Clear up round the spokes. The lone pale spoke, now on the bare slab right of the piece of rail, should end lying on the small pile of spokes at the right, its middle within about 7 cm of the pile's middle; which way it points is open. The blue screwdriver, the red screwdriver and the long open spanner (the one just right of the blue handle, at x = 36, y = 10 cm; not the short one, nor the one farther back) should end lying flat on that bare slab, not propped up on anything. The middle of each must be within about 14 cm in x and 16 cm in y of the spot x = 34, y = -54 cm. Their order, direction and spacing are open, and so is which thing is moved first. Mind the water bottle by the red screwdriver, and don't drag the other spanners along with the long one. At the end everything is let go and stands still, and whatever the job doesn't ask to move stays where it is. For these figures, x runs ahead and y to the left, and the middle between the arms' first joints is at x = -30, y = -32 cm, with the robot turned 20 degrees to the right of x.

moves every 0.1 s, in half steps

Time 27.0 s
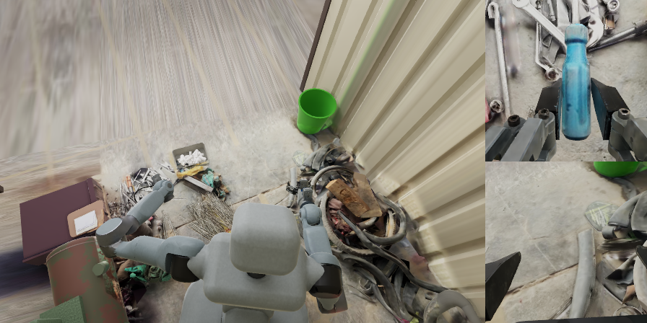C561 R586850415499557582600496505101e595806263 L396879405478592533583501555025e386761309

L578498514500516498490
L573494517500516500490
L575496517502516500490
L575496517502516500490
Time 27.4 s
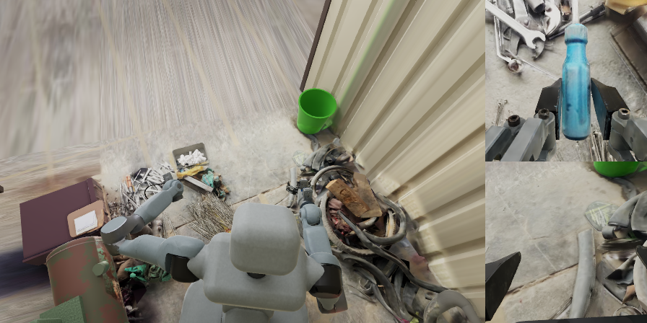C561 R586850415499557582600496505101e595806263 L408879408481592535588500547025e388764311

L574496515500516500490
L575496517500516500490e519530510
L575496517502516500490e521532507
L574498515502514500490
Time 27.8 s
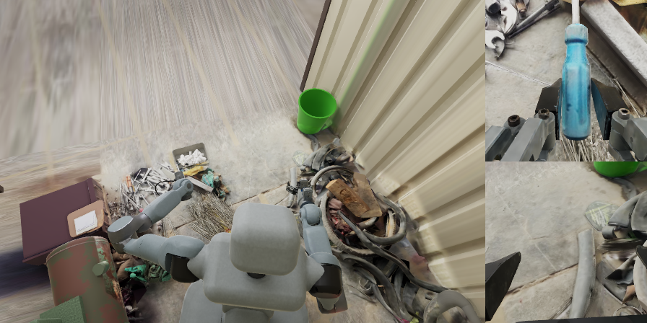C561 R586850415499557582600496505101e595806263 L425879411485591538594501535025e392770314

L570498511500514500490
L575496517502516500490
L573494519502516500490
L574496515500516498490
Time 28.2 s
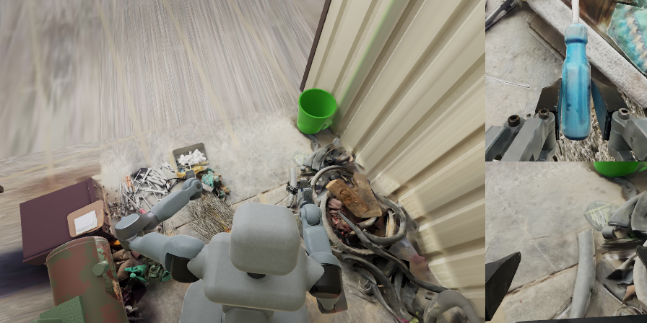C561 R586850415499557582600496505101e595806263 L439879414490591539597500525025e397774318

L572494515502516500490
L573496517502516500490
L574498515500516500490
L569496518500514500490
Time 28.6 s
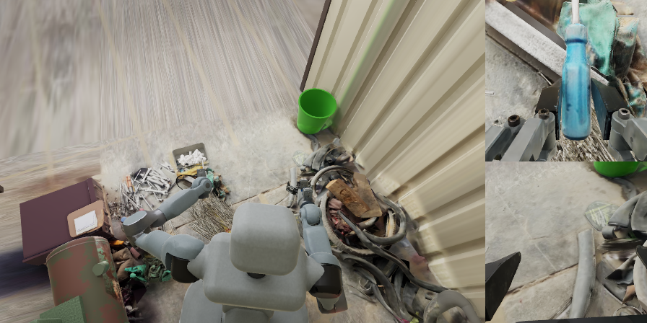C561 R586850415499557582600496505101e595806263 L454878417494591541599500513025e402778323

L566498516502514500490
L568500516502514502490
L570502513500516500490
L570502515500516500490
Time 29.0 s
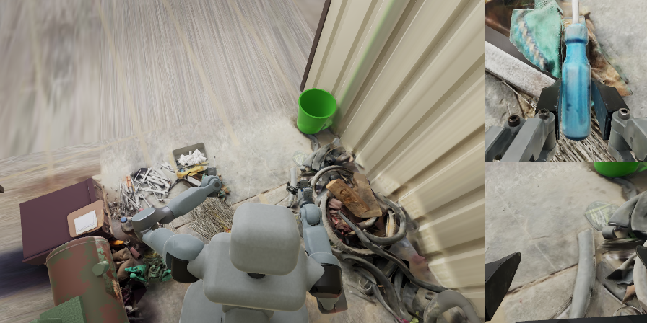C561 R586850415499557582600496505101e595806263 L468878419499591542600500502025e409781328

L565502518502514500490
L570504515502514500490
L568506514500514500490e535500538
L570506513500514500490e535496540
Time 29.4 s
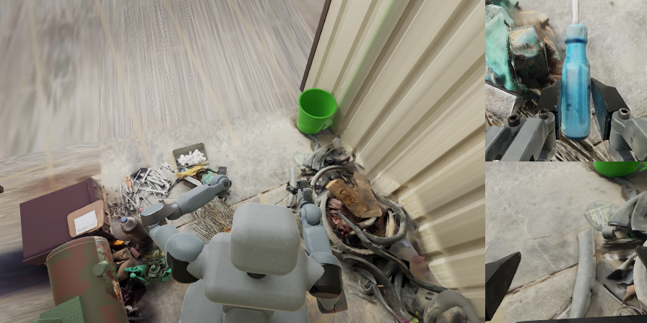C561 R586850415499557582600496505101e595806263 L483880422503591542600500492025e416783334

L567508518502514502490
L568510516502514500490
L566512512500512500490
L564512514500512500490
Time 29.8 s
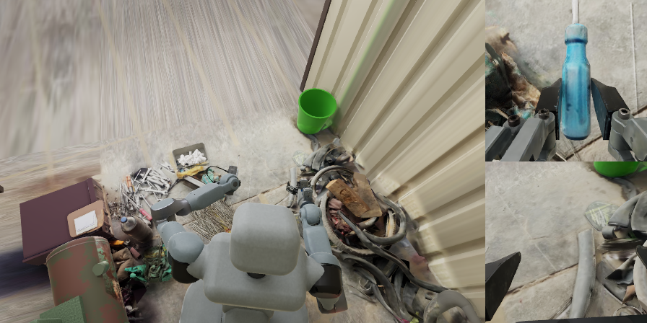C561 R586850415499557582600496505101e595806263 L497882424508590542598500482025e424784340

L568514514502512500490e545492539
L564514514502512502490e543488541
L562514514500514502490
L566514516500514500490
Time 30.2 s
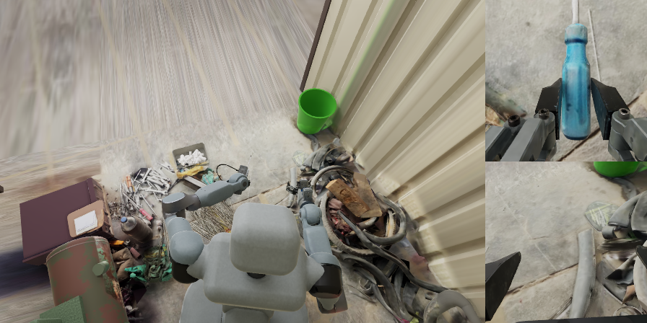C561 R586850415499557582600496505101e595806263 L510884426511590542596500473025e433783346

L562516514502512500490
L560524513502510502490
L558534513500510502490e562492529
L556534513500510500490e562490529
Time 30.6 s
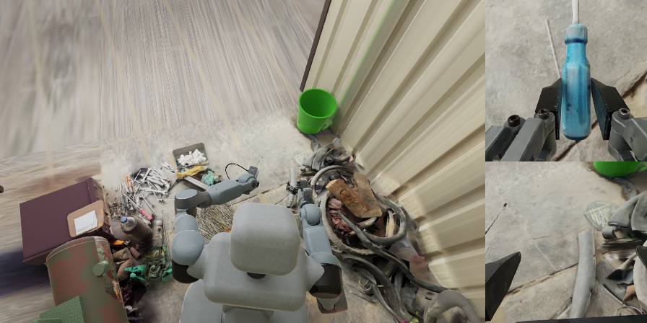C561 R586850415499557582600496505101e595806263 L526890428516590541593500464025e446783351

L534538518502508502490
L520542512500506502490
L513540506
L509532507500502502490
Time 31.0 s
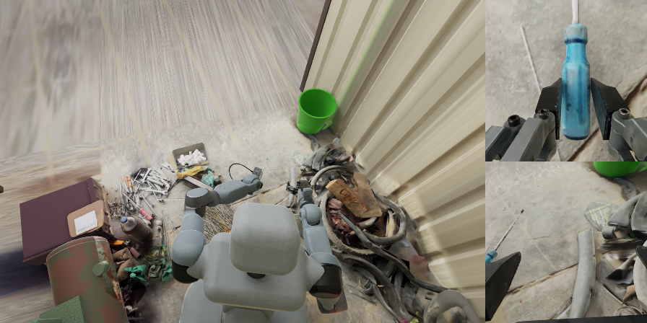C561 R586850415499557582600496505101e595806263 L532897430518590540591500460025e455784353

L509526505
L502516502
L502514500
L504516500e513494506
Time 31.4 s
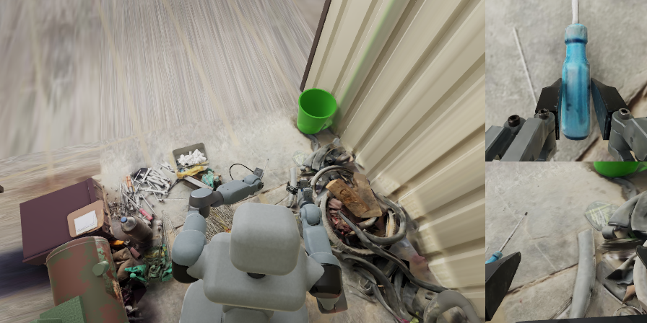C561 R586850415499557582600496505101e595806263 L533900431517590540591501459025e459784352

L504518498e515494506
L500514504502502502490
L501508506
L500508502
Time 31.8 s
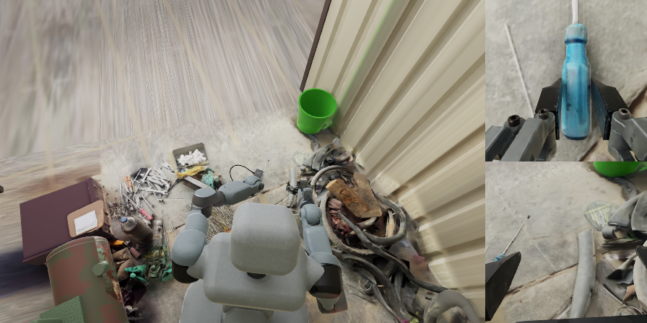C561 R586850415499557582600496505101e595806263 L533903431517590541591501459025e462783353

L500512500
L500510498
L500506496
hold
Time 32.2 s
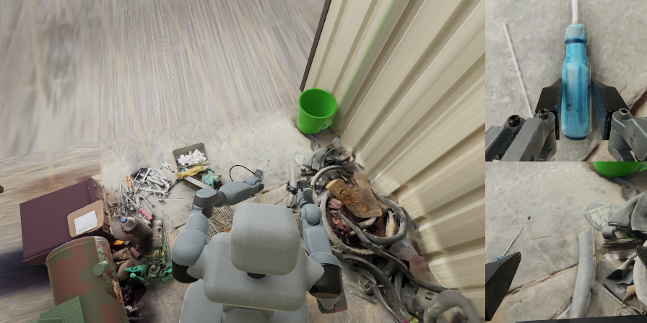C561 R586850415499557582600496505101e595806263 L533904431517590541591501459025e463784353

hold
L500502498500500500526
L500502498500500500526
L500502498500500500523
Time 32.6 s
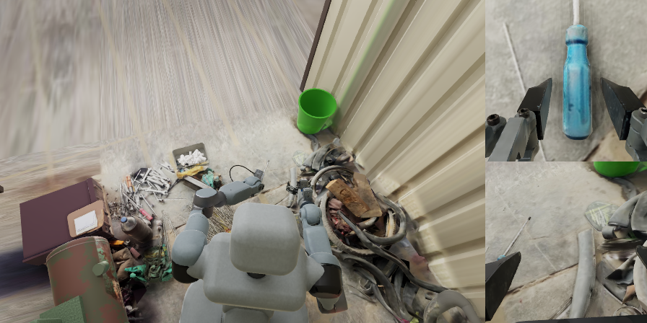C561 R586850415499557582600496505101e595806263 L533904431517590541591501459046e463784353

L500502498500500500507
hold
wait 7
L498466500
L496434499
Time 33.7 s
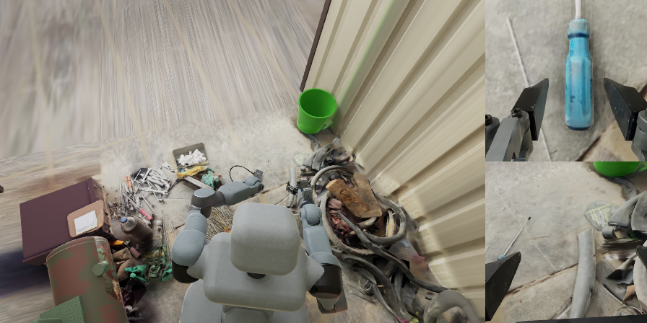C561 R586850415499557582600496505101e595806263 L532901430516590540591502459050e459783353

L469412496500492498493
L446410485500486498493
L437434480500486500494
L453452478502490498500
